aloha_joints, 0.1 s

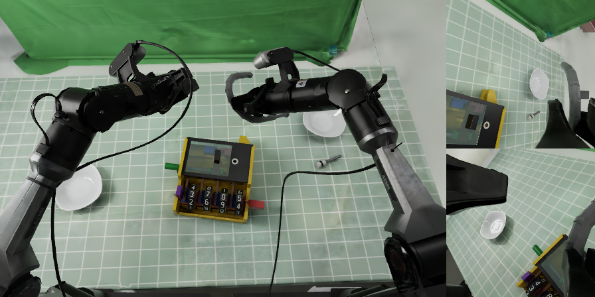R joints 15 96 -92 50 61 -29, 373 -36 308, 29 77 -57, 63 -60 -49, 13. L joints -23 86 -90 -20 48 -36, 382 71 342, 61 -53 -59, 8 -70 71, 28. Camera -1 -1 860, 44 0 -90, 0 -100 0
[-0.400, 1.499, -1.576, -0.354, 0.840, -0.631, 0.28, 0.254, 1.676, -1.600, 0.874, 1.057, -0.506, 0.13]

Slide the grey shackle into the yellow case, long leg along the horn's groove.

[-0.400, 1.499, -1.576, -0.354, 0.840, -0.630, 0.29, 0.321, 1.640, -1.550, 0.973, 0.997, -0.590, 0.00]
